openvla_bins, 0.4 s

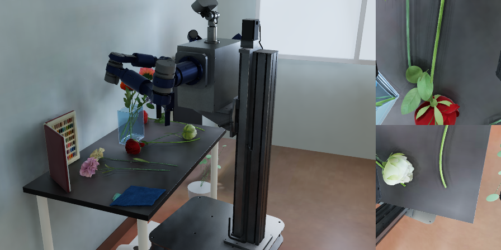R 8 -217 2377, -8 100 2, 34 1 94, 85. L -125 -28 2088, -3 89 45, 49 40 -77, 85. Base. Camera 844, 0 -94 -34

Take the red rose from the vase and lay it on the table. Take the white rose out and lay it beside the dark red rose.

128 128 128 128 128 128 255 119 127 113 127 127 127 255 128 128 128
